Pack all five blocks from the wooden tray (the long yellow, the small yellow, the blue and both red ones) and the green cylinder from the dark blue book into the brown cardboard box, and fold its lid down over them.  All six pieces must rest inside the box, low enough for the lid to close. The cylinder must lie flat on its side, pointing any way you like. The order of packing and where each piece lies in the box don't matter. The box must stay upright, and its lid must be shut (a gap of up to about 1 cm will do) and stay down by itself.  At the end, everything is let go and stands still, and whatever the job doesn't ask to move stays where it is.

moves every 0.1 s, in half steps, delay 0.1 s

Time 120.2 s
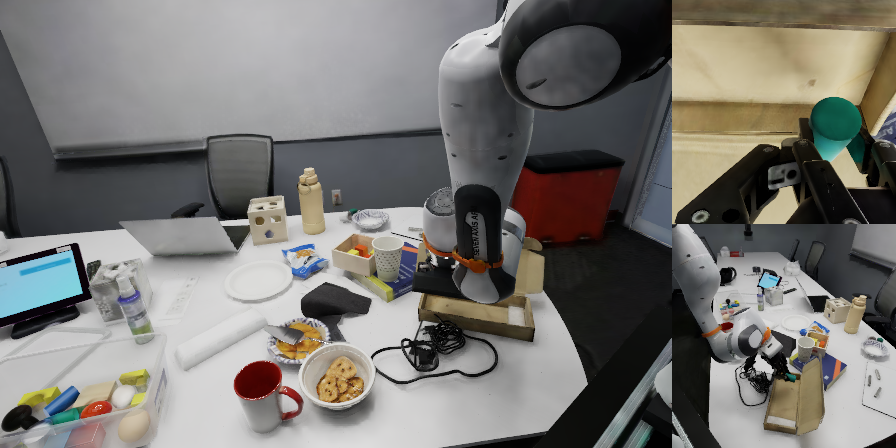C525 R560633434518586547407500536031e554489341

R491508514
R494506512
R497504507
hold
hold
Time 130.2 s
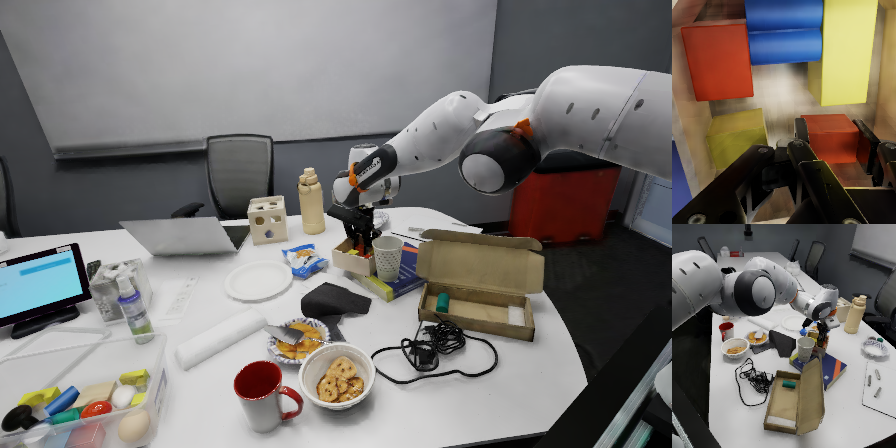C525 R508638495493599511424487563036e569530392

R522450472
R523416466
R522388462
R527370459498490500490
R535366457498486499490
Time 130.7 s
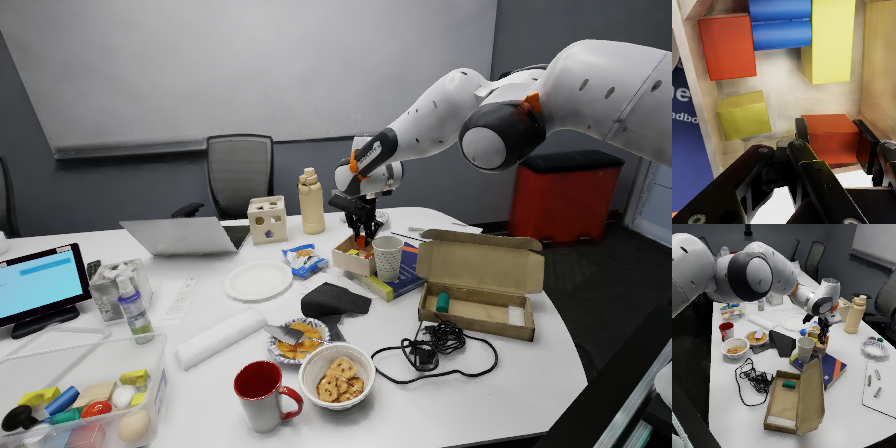C525 R510627495491599513425485564036e569519390

R556370440497466497490
R570376424496450493490
R590396401496430493490
R597412381496420493490
R600436366496412493490
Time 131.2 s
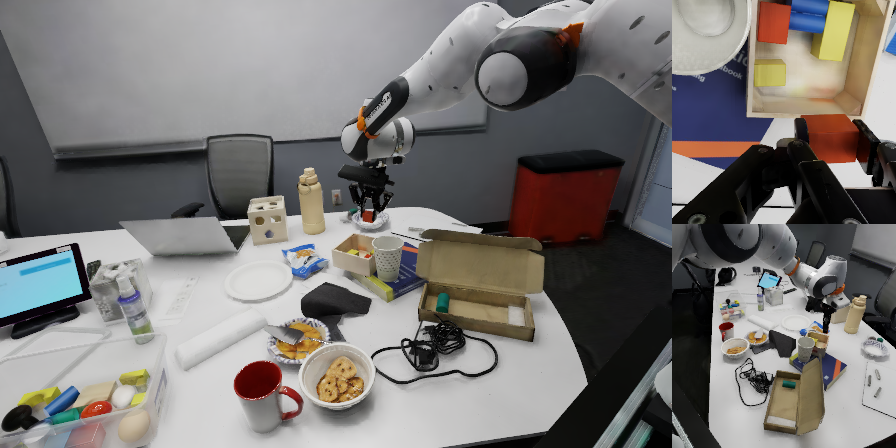C525 R517605491489599511412485544036e573497384

R599454360499406494490
R597474360501404496490
R596486365501402496490
R593498369501402498490
R592506374503402497490
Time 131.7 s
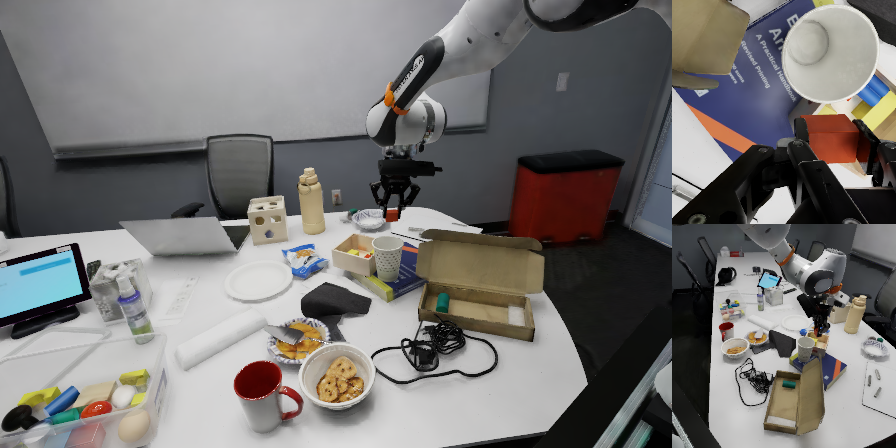C525 R530599474488599504401488497036e582478377

R589514379503404497490
R589522379505404497490
R587530379506402499490
R589538381506402499490
R594552377504404499490
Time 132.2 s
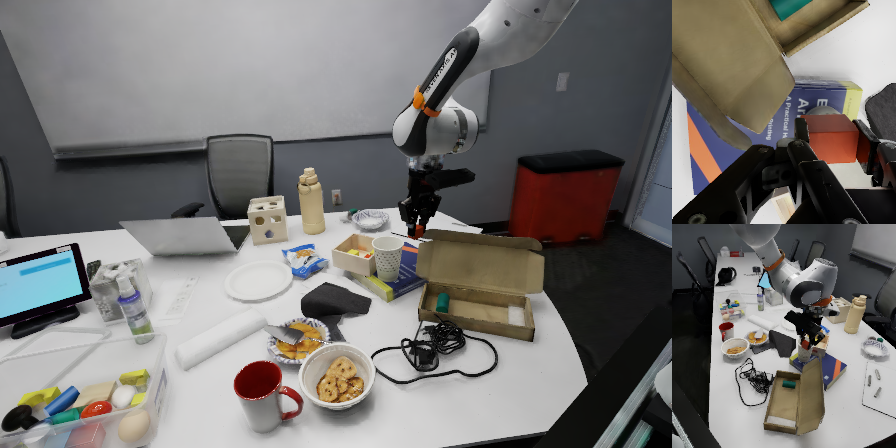C525 R545605453489599496423489438036e592468371

R598564376505406497490
R597584379506424499490
R594598383506444499490
R576602404504464499490
R557604429504478501490
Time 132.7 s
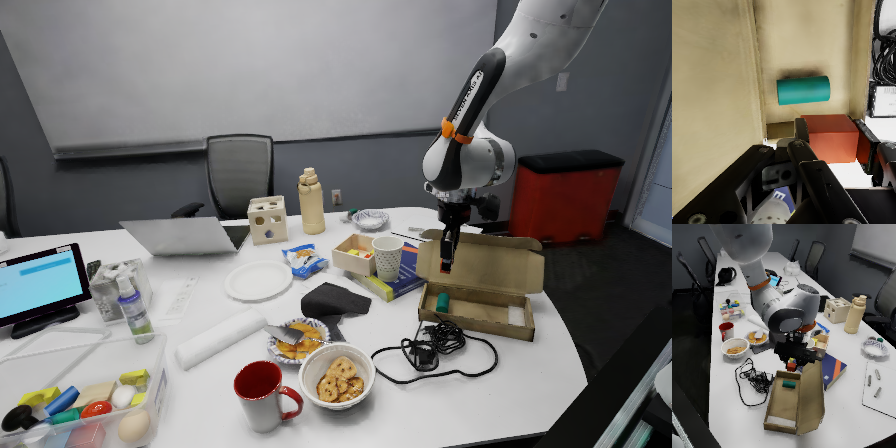C525 R561620433493599492458490410036e596466371

R534588459504488501490
R518570479504492501490
R506542492502492501490
R501520498502494501490
R499506502502494501490
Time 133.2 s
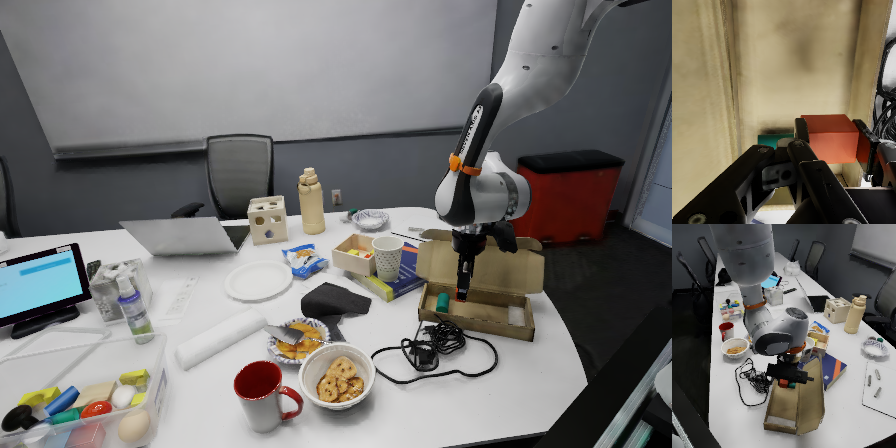C525 R567634426494599492463490408036e594472378

R497500505505494503490
R499500502504494501490
R500502500504494501490
hold
R503502495
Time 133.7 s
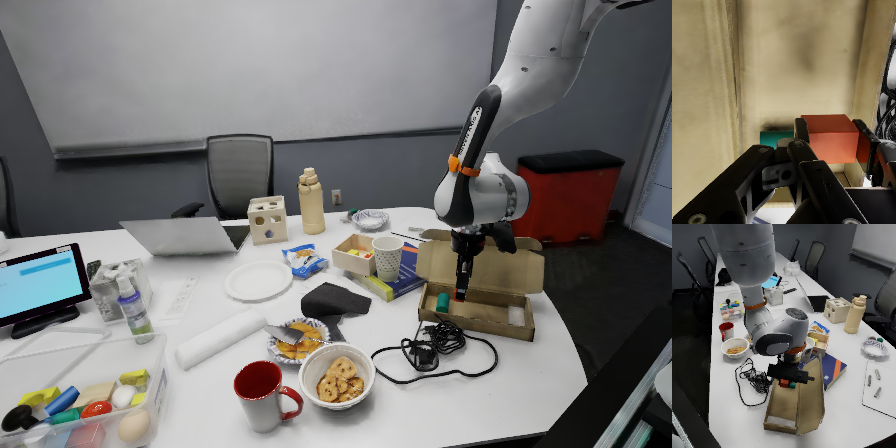C525 R566635427494600493464491407036e594472378

R503502495
R505500495
R503500497
hold
hold
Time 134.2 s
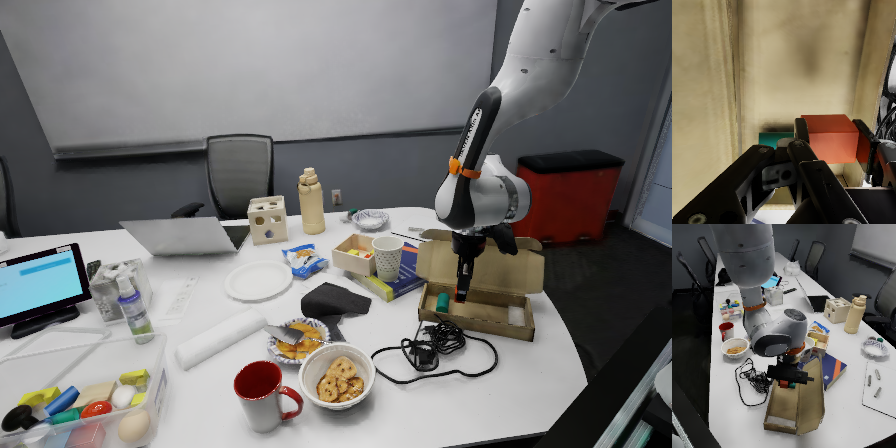C525 R567635427494600494465492407036e594473379

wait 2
R497510503
R493522506
R490542509498502500490
R486562511
R487564513
R489564515
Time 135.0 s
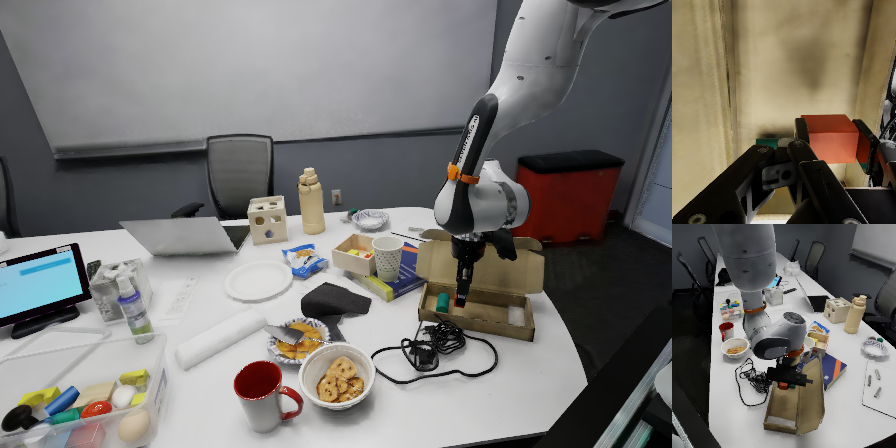C525 R567638426494600493465492407036e593474380

R491554514
R491546514
R491532514
R491520512
R496510507500500502515
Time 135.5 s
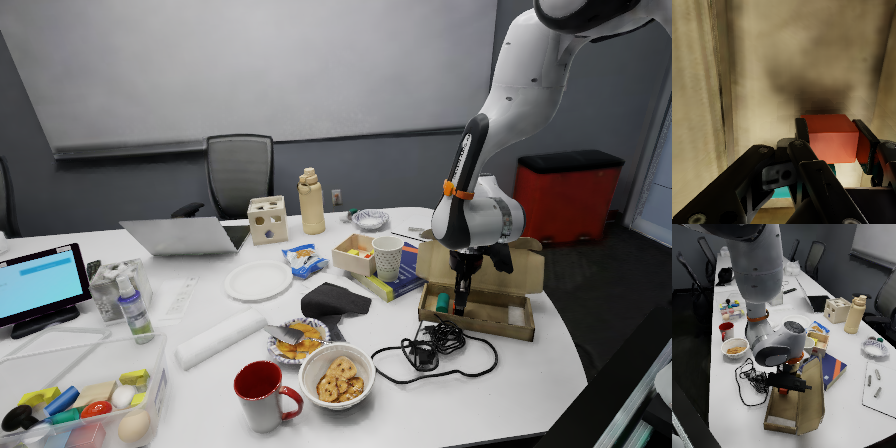C525 R566647426494600493464491407036e591481386

R500504500500500502515
R502502500500500502515
R504504499500500500509
R502504500
hold
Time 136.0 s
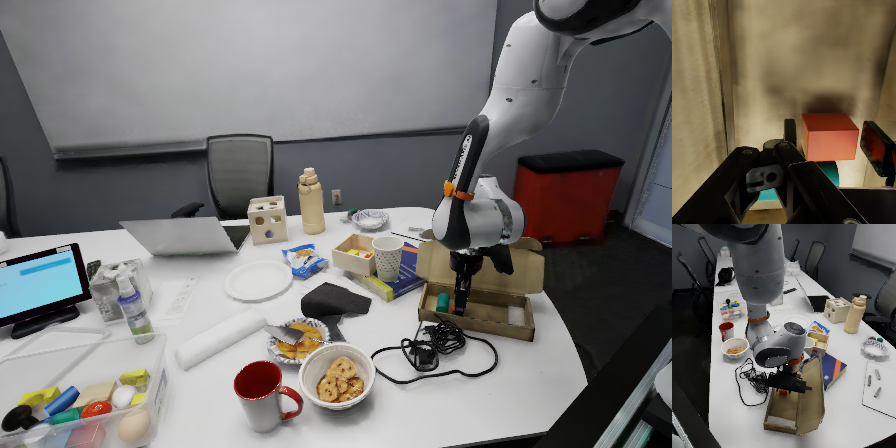C525 R566647427493600493464491407051e592481387

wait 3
R501490496
R503476495
R499438496
R498402499
R478364513500514500500
R461340526498530499500
R440336543498554499492
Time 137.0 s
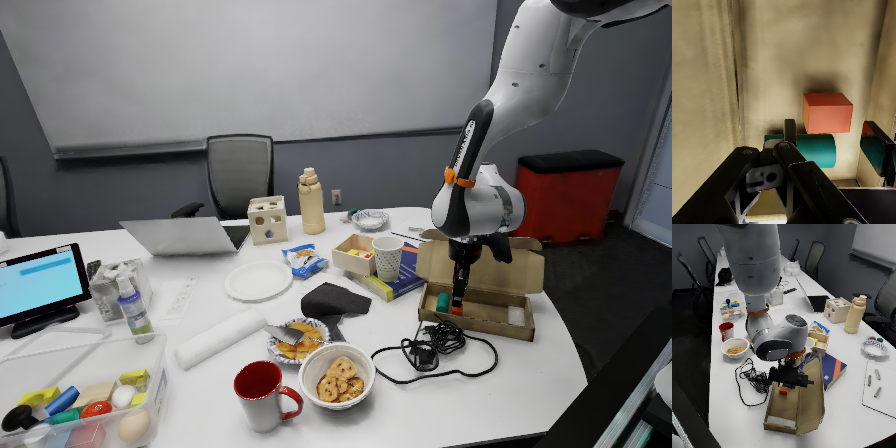C525 R565640428493600494464492407051e593477383

R424344553496572499492
R417366565496584499493
R416388571496590499500
R420412578495592497500
R421428582495594495500
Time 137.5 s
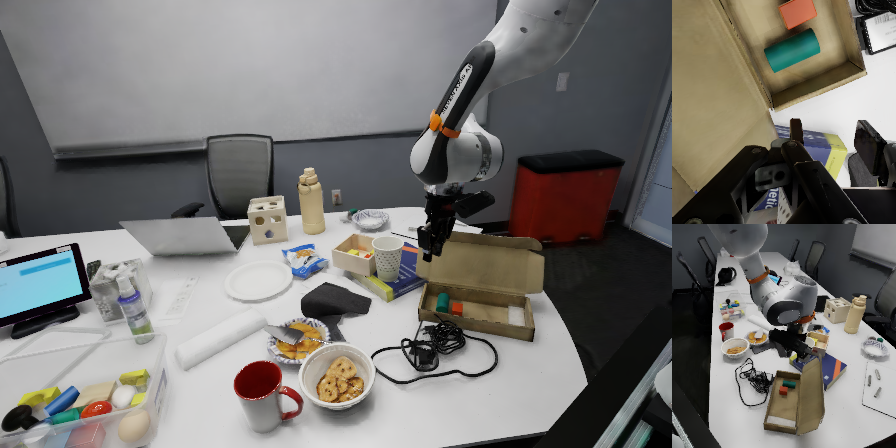C525 R549612441488599499425490435043e593466368

R420440587493594496500
R419452591495594495500
R414468598495594495500
R411480603495596495500
R405494611495596495500
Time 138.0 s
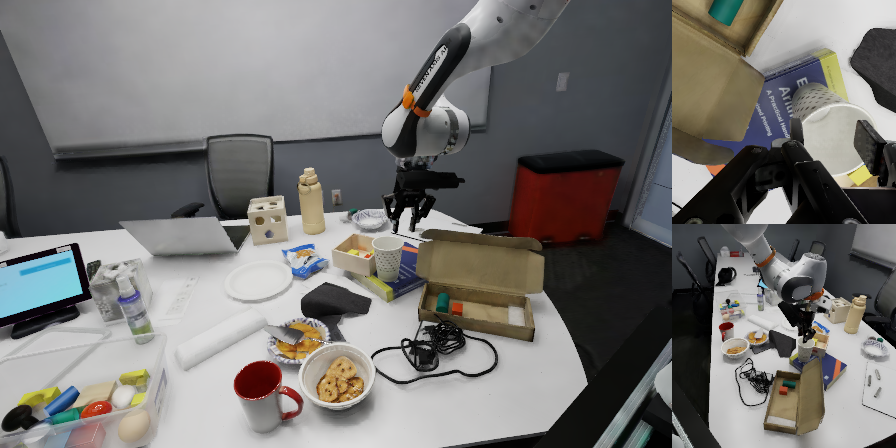C525 R534600456487599504402487488043e587469368

R398502616495596495500
R393522622495590495500
R389538623495584495500
R394564617497568495500
R401586612497554495500
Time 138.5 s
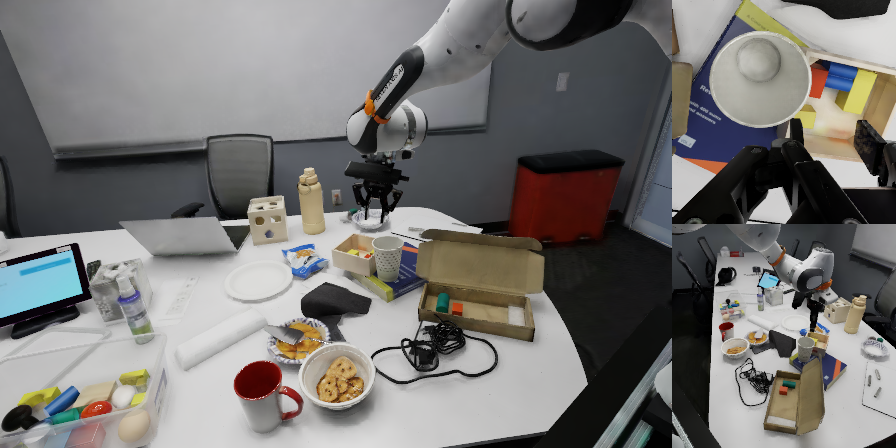C525 R516601474489599508410487542043e574484375

R419608593499534494500
R434622577499520494500
R456604556499510494500
R470578538497506497500
R477540524
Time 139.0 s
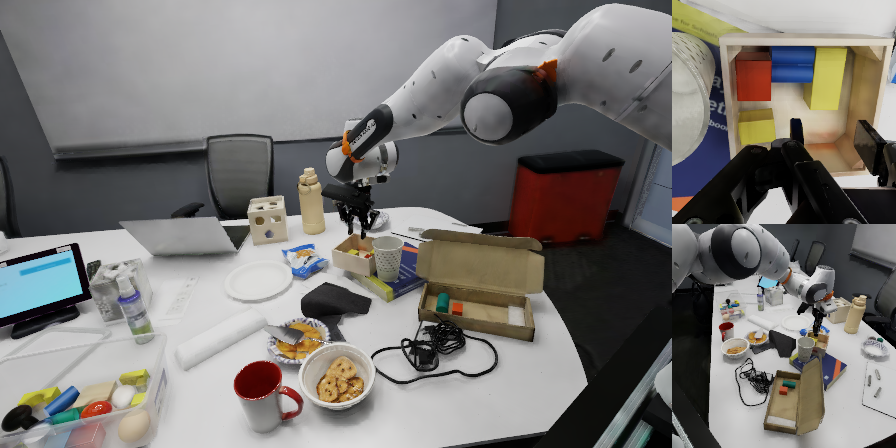C525 R505620487493599509418489557043e566510385

R483510514
R485492508
R488486503498506500500
R492488500498506499500
R493492497496506499500
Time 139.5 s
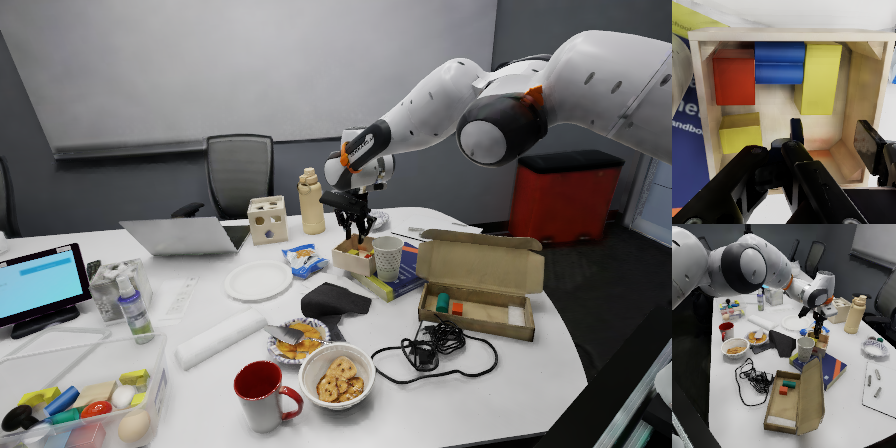C525 R503624489493599510419488557043e566518387

R496494499
hold
hold
R502504501
hold
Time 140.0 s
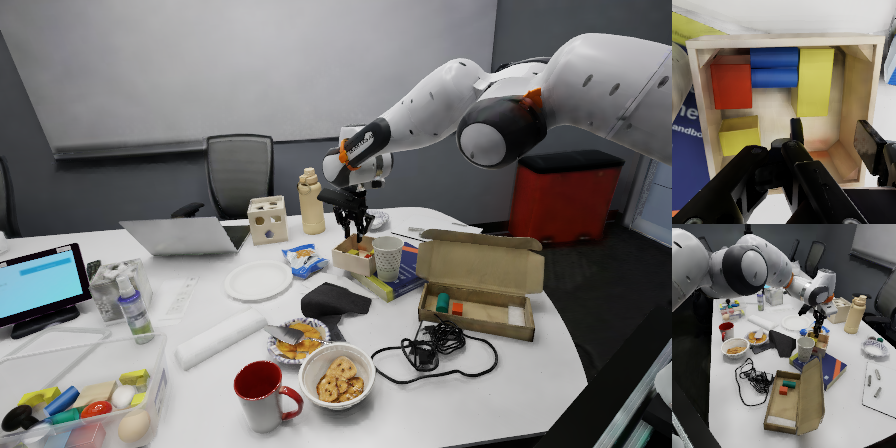C525 R503623489493599508420490559043e566519388

hold
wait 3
R500508500
R499518502
R497532505
R496544507
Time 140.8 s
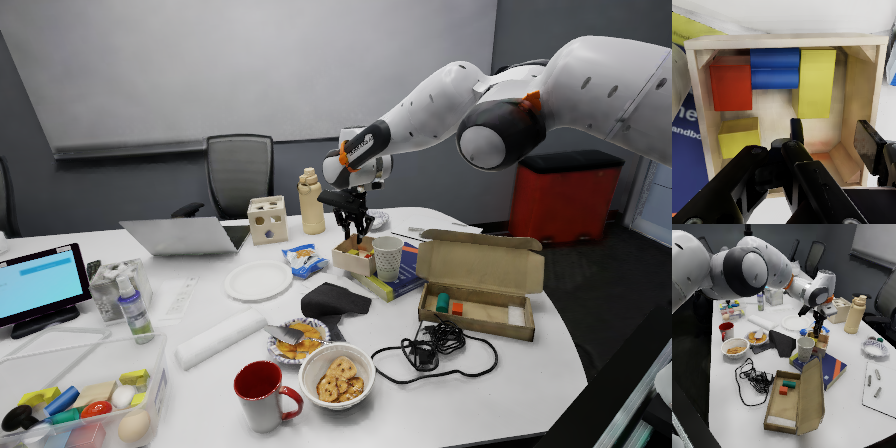C525 R503624489493599508420490559043e566520388

R498550509
R498552509
R498546509
R496540509
R494532510
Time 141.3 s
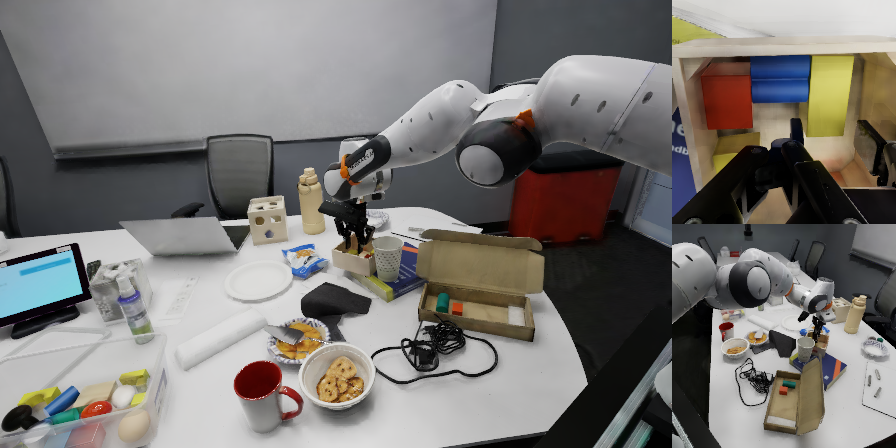C525 R503633489494600507420491559043e567527389

R494528510
R496520507
R499512502
R499506502504500501460
R497500505504500501460
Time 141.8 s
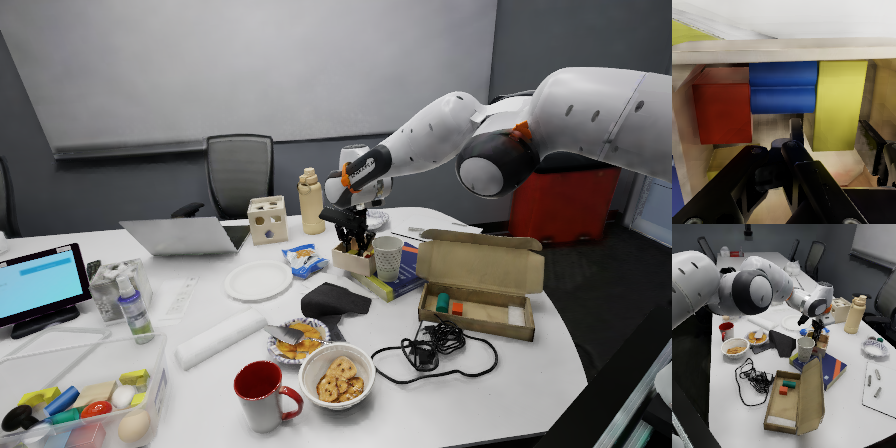C525 R503637489494600507420491559041e567531390

R497500505504500501461
R499500502502500501470
R504490499502500501470
R509480494502500501470
R516454490
